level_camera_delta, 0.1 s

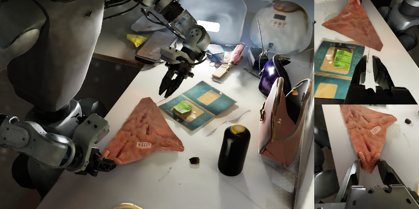R -112 627 589, 49 70 52, 74 -1 -68, 37. L 19 618 827, -54 64 -55, -72 -1 69, 13. Camera 638, 0 62 78, 100 0 0

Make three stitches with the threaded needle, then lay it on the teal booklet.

R500500500500500500463 L501503501500500500501
